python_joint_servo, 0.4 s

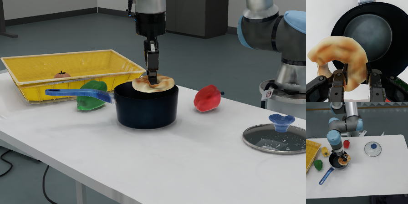R joints 125 -107 -100 -64 90 45, 545 217 124, -1 0 -100, -17 -99 0, 29. Camera 835 1411 479, -23 -92 -32, -97 24 -1
arm.servo_j([2.181, -1.864, -1.746, -1.112, 1.572, 0.780])
arm.gripper.move(0.029)

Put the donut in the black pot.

arm.servo_j([2.103, -1.837, -1.800, -1.085, 1.571, 0.704])
arm.gripper.move(0.000)
